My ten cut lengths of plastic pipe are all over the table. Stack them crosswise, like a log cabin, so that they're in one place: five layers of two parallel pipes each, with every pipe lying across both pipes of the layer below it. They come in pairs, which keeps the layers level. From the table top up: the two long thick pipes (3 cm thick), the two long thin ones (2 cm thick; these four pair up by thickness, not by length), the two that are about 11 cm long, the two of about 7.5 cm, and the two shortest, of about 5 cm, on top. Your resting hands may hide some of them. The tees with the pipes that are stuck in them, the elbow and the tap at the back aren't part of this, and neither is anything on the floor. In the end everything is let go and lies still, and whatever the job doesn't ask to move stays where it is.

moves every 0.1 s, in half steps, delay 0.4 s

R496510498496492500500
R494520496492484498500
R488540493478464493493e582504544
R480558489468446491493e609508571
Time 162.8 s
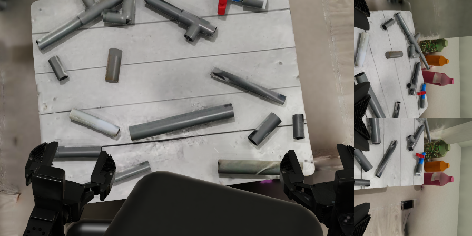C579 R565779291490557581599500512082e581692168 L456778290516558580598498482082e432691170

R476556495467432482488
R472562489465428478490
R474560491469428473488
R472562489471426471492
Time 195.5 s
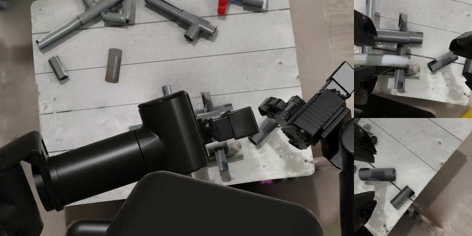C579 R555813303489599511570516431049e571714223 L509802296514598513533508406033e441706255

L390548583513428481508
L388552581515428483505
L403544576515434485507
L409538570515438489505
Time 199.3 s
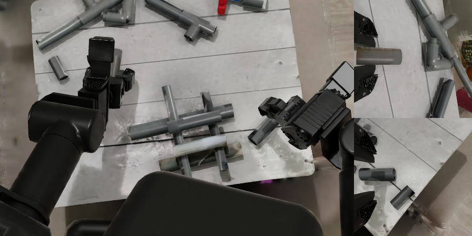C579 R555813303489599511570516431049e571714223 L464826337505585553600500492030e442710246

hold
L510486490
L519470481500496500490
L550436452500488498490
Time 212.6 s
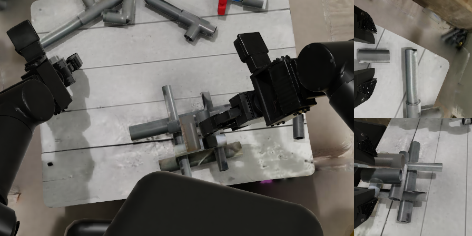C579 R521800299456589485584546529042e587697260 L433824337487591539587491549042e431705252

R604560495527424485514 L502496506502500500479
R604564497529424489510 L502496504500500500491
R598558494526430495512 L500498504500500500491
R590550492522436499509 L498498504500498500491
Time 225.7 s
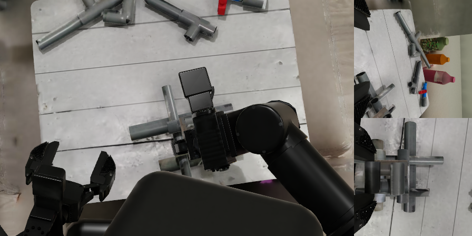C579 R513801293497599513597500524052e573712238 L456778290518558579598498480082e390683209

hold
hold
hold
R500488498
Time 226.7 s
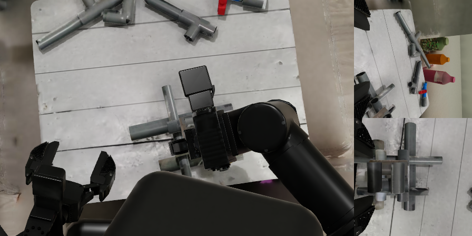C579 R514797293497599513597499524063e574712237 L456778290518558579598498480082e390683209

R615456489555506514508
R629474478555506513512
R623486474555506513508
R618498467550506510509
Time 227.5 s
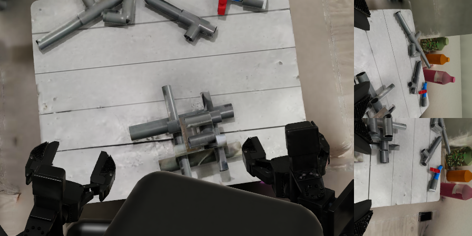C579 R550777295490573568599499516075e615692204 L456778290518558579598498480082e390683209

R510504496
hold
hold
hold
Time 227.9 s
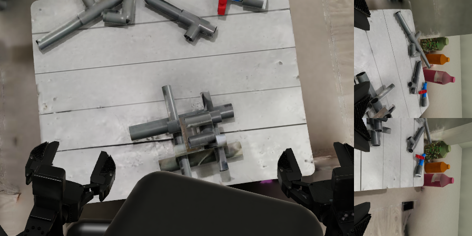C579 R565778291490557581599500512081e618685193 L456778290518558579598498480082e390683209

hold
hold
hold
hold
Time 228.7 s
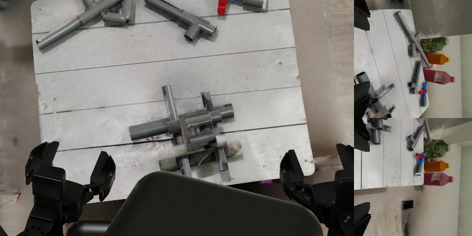C579 R565779291490557581599500512081e618685193 L456778290518558579598498480082e390683209

hold
hold
hold
hold
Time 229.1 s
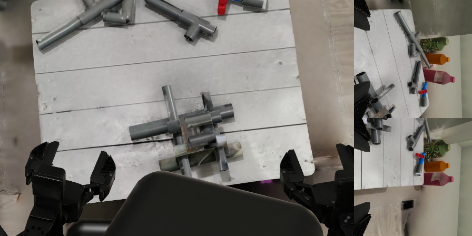C579 R565779291490557581599500512081e618685193 L456778290518558579598498480082e390683209

done
